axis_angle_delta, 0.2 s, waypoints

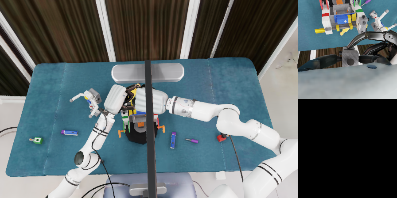R 399 -6 459, 50 15 -85, -2 99 17, 37, tips -10 96 123, -26 125 149, -24 69 86, -40 74 74, -55 78 62. L 424 3 432, 20 -92 -33, 72 -9 69, 23, tips -13 96 118, 3 119 149, 10 72 83, 28 75 80, 45 79 71. Camera -43 0 1238, 49 -2 -87, -6 -100 -1

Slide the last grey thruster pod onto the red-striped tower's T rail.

right position: 0.0 -0.2 -0.2; rotation: -0.91 0.20 -0.36 0.2; gripper: 0.0
left position: 0.0 0.0 -0.1; rotation: 0.71 0.54 0.45 0.3; gripper: 5.0; thumb: 0.1 -0.5 0.7; index: 0.0 0.8 0.2
